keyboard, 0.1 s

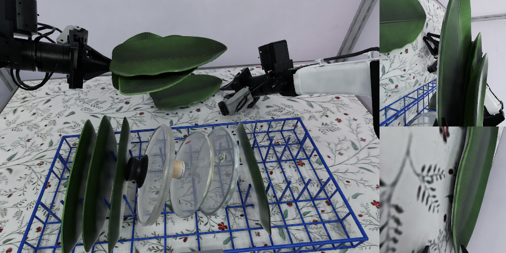R 96 465 580, -69 54 48, -43 -84 33, 27. L -178 280 454, 85 39 35, 40 -92 4, 2. Camera 486, -3 73 69, 100 3 0

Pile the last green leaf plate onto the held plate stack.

R> a2 w2 L> x2
